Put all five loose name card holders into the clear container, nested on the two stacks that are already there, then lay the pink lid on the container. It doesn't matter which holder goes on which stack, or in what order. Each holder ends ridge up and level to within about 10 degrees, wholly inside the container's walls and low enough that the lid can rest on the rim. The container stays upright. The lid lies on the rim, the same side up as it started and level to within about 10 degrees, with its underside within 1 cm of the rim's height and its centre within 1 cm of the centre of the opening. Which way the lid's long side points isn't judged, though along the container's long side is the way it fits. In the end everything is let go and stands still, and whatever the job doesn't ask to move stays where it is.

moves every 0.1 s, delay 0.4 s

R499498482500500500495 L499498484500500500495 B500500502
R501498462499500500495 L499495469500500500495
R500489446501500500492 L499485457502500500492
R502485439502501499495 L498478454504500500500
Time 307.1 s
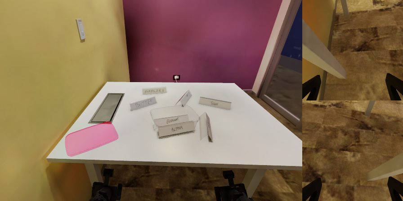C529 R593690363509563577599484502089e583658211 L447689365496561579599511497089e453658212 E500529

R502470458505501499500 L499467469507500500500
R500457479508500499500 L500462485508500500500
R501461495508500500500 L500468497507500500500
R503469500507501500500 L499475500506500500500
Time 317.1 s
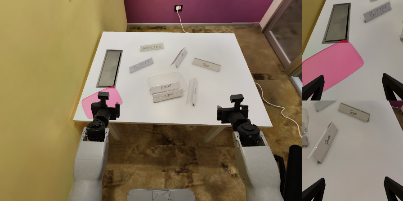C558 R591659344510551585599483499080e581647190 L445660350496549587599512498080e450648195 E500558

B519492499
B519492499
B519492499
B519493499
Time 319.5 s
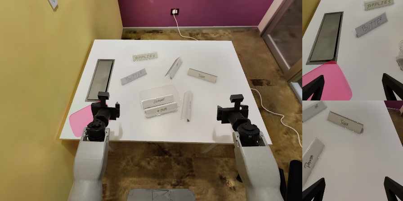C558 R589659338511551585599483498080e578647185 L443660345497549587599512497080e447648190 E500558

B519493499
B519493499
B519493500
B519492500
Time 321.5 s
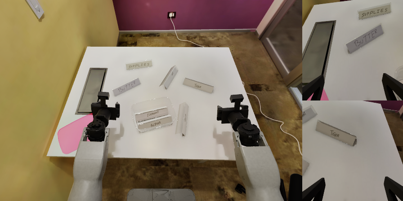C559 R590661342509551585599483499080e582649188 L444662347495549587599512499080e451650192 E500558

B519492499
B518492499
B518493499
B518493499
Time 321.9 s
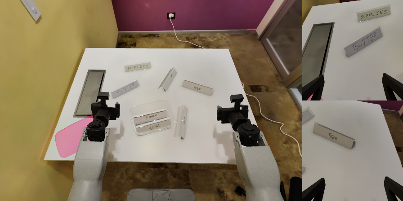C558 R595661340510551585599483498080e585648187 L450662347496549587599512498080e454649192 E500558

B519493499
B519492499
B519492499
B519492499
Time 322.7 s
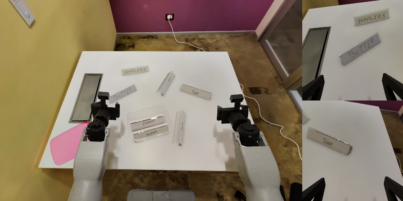C559 R592661342510551585599483498080e582649189 L447662348496549587599512498080e452650193 E500558

B519493499
B519493499
B519493499
B518492499
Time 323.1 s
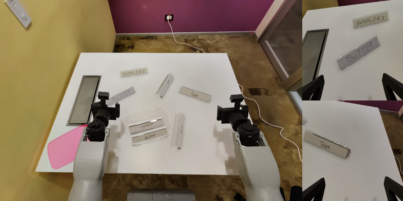C558 R591661342510551585599483498080e581648188 L446662348496549587599512498080e450650193 E500558

B518492499
B518492499
B519492499
B519492499
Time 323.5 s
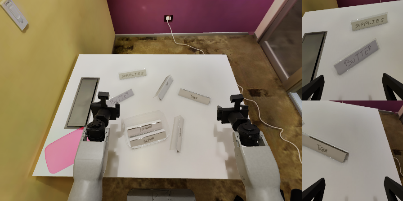C558 R595664344510551585599483499080e585651190 L449665350496549587599512498080e454652195 E500558

B519492499
B519492499
B519493500
B519493500
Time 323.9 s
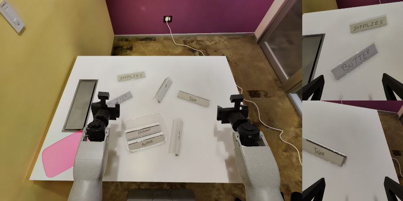C558 R586664340511551585599483497080e575652187 L440665348497549587599512497080e444653193 E500558

B519493499
B519492499
B519492499
B519492499
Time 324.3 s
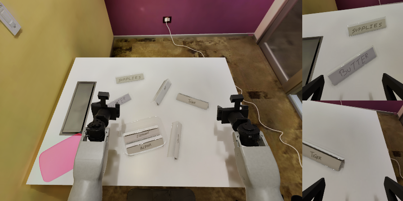C558 R590659342509551585599483499080e581647188 L444660347496549587599512498080e450648192 E500558

B519492499
B518492499
B518492499
B518492499
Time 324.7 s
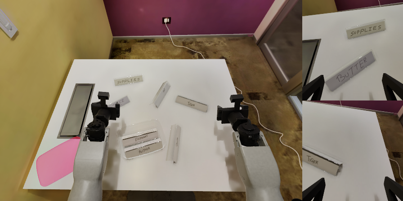C558 R597660342509551585599483499080e588648188 L451661347496549587599512498080e457649192 E500558

B519493499
B519493499
B519493499
B519492499
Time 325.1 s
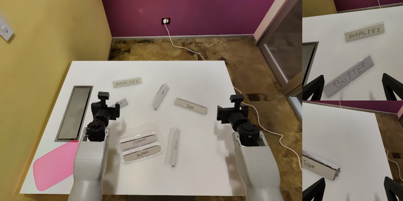C559 R588666342510551585599483499080e579654188 L443667348496549587599512498080e448655193 E500558

B514494500
B509496500
B505497499
hold
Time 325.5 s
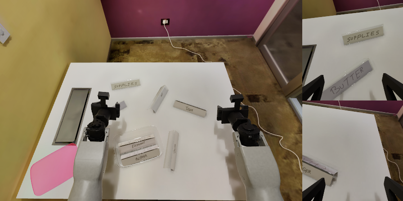C558 R590659341509551585599483499080e581647187 L444660346495549587599512499080e450648190 E500558

hold
hold
hold
L518499508498509494500
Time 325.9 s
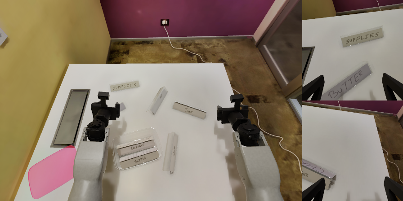C558 R594660341510551585599483498080e583647187 L448661347496549587599512498080e452649193 E500558

L537500515496518488500
L549499524493523487500
L552497528491524488500
L556501531486523495500
L556504532483521502500
L543505526485514506500e482490564
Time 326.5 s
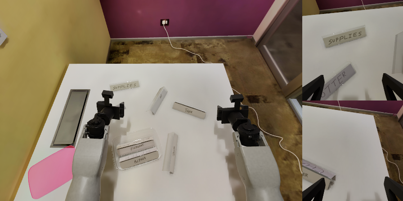C558 R592659341511551585599483497080e581646188 L460662352522554581597497476080e445648202 E500558

L534504522488509507500e442474564
L523504518490505509500e427464563
L513506516490504511500e424456565
L511511515489503513500e432451570
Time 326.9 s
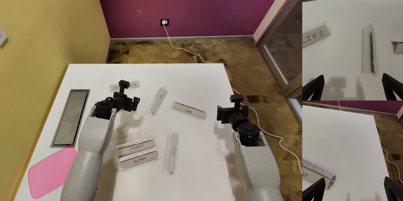C558 R592659341511551585599483497080e581646188 L481665360543566561588486454080e435646221 E500558

L512510516489503513500e444448575
L514511518488502515500e457445581
L517513519486501516500e468441587
L519515520485500518500e480437593
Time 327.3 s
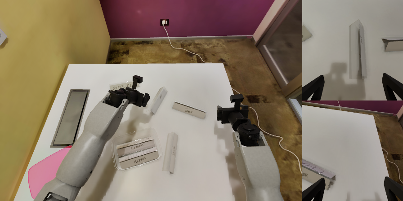C558 R592659341511551585599483497080e581646188 L490666363543573554586486451080e424640235 E500558

L521517521484499520500e491434598
L522518523483498523500e502429603
L523519524482498525500e513423608
L515515523485498522500e513432593
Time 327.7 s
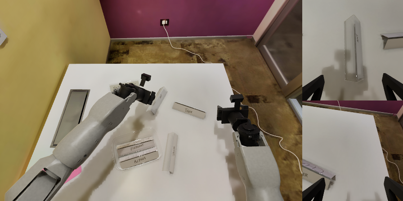C558 R592659341511551585599483497080e581646188 L497669366538580546585488449080e415631251 E500558

L508511521488498520500e512440578
L503506520491498517500e510449564
L499501518494498514500e508458550
L495497516496498511500e506468536
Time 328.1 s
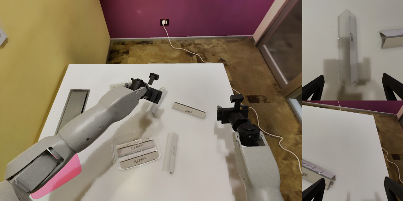C558 R592659341511551585599483497080e581646188 L504673367532587538586491449080e414622266 E500558

L496493514499498506500e504478523
L499489512
L501493505
hold
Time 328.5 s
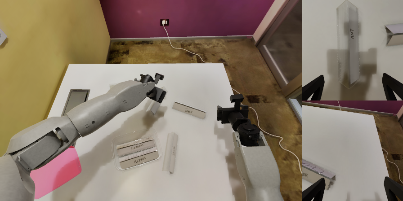C558 R592659341511551585599483497080e581646188 L505678369518594529587499451080e416613279 E500558

hold
hold
hold
hold
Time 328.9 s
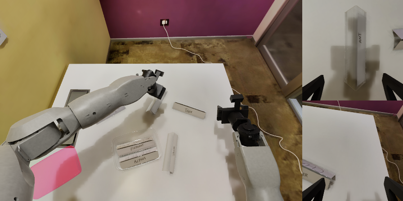C558 R592659341511551585599483497080e581646188 L505676373516594531588501452080e419609284 E500558

hold
L505515507
L510532514
L514544520499500501500e532495520
L521543522e539493524
L519531526
L516522528
L510520516
L506520507
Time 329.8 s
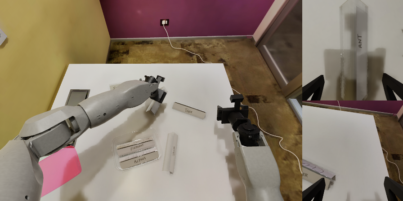C558 R592659341511551585599483497080e581646188 L508692375516595528587500451080e425610287 E500558

L503513502e511494507
L501509502e507492507
L500503504
L499500507
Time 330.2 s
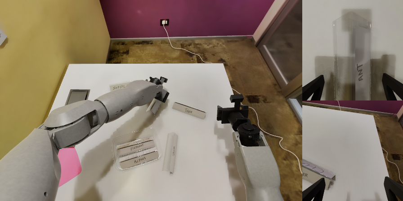C558 R592659341511551585599483497080e581646188 L513702383516594530587500451080e437609292 E500558

L500502502
L501503501
L501503502
L501504501
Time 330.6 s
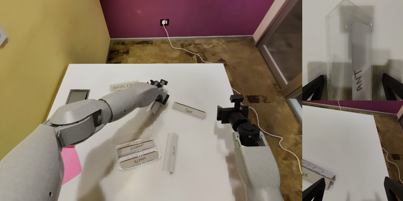C558 R592659341511551585599483497080e581646188 L513707383516594529588500452080e440609293 E500558

L501505500
L500505500
L499505499500500500495
L499504499500500500495
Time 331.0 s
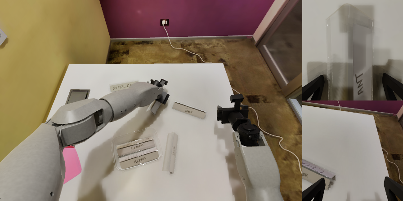C558 R592659341511551585599483497080e581646188 L513707384516594529587500451080e441609294 E500558

L500500500500500500492 B500500500
L500500500500500500492
L500507501500500500492
L500505501500499500492
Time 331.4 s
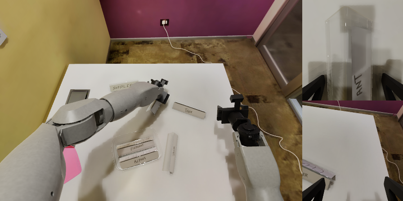C558 R592659341511551585599483497080e581646188 L514707384516594529587500451075e442609294 E500558

L502503499500500500492
L502503498500500499492
L501503498500500499492
L502503498500499499509
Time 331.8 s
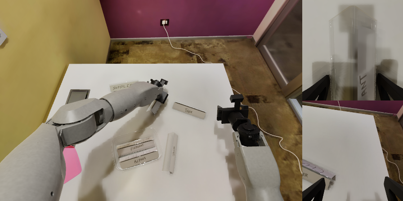C558 R592659342511551585599483497080e581646188 L513708384515594529587501451062e442609294 E500558

L504503498501499499509
L503506498501499499508
L501508498
L500509498
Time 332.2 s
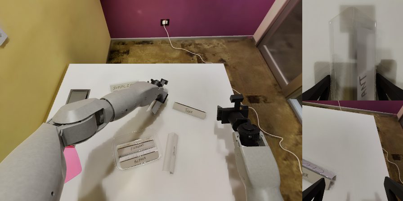C558 R592659341511551585599483497080e581646188 L513708385516594529587501451062e442609294 E500558

L500500500500500500500
L500500500 B500500500
L498500501
L499498501
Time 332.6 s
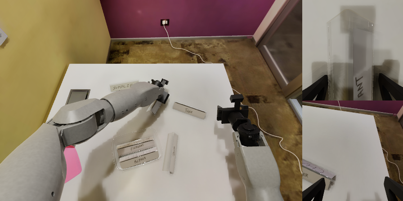C558 R592659341511551585599483497080e581646188 L514707384516594530587501451069e442609294 E500558

L500497500
L500498500
L500498501
L499498500500499499500
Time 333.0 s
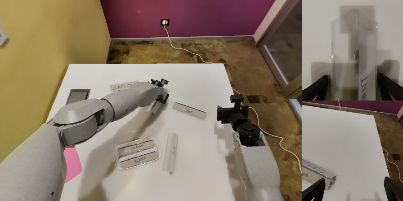C558 R592659341511551585599483497080e581646188 L514707385516594530587501451069e442609294 E500558

L500499500
L500501500
L499503500
L500504500
L499504501
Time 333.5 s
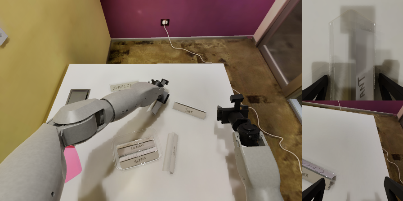C558 R592659341511551585599483497080e581646188 L515707384516594530587501451069e442609294 E500558

L499503501500500499495
L500503500501500499495
L499502500501499499492
L499502498500500500492e499496502
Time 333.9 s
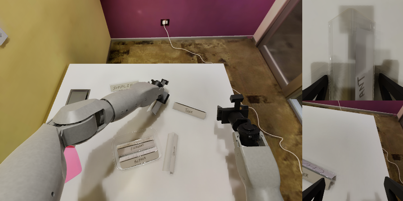C558 R592659341511551585599483497080e581646188 L515707384516594529587500451069e442609293 E500558

L499503497499500500492e500496502
L499501498499500500492
L499502497500500500495
L499502497500500500495
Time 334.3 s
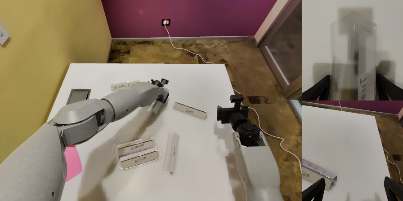C558 R593660341510551585599483499080e583647187 L515708384517593531588499453062e444610292 E500558

L500502497499500500506
L500502497
L500501498
L499501498
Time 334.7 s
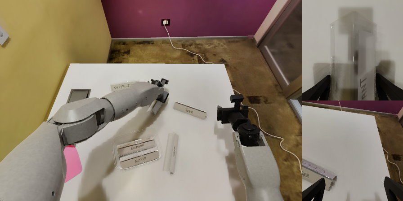C558 R593660341510551585599483498080e583647187 L515708384517594531588500453061e444609292 E500558

L499502498
L499502498
L499502498
L499501498
L499502498
R494503504494492498500 L499495498
R487508507489484496500 L499489498
R486508513486478493500 L499473498
R486506519486476492500 L499458502
R482508520484473492500e576479553 L498440505
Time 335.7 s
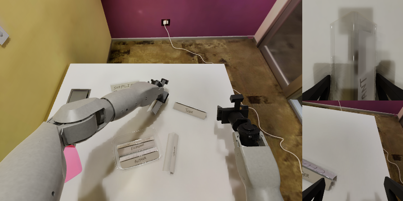C558 R592661341507554584599484502080e588647189 L515708384517594531588500453061e443609292 E500558

R479510521483470492500e578472563 L496428508
R480511522481468491500e578464574 L491435488503506499500
R481512523480467490500e575457585 L486449468502511499500e445465498
R482511525478465490500e568451594 L478471448501515500500e440467491
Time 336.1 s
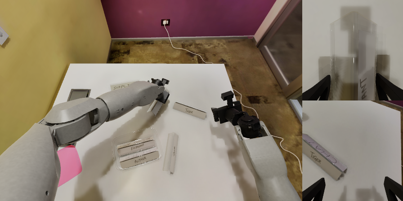C558 R585665344491566575594481528080e603644197 L515701380516595528588499452061e437607292 E500558

R482512526477464489500e558446602 L472485441501515501500
R483513527476462488500e546443608 L473488442502515500500
R482515527474459487500e535441615 L476492440501516499500
R486514526475461487500e525443609 L478493441501516500500
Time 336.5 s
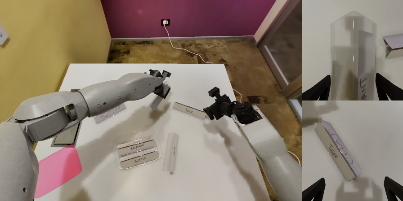C558 R576669348475577558580483557080e620638213 L514681372520594528583499444061e422599291 E500558

R490512526476463487500e517446604 L478492445501515500500
R498508522479469488500e513452588 L480491445501515499500
R505505520483476489500e511458573 L480491445502515499500e465493466
R509501517487482491500e509465557 L479492444502514500500e466497462
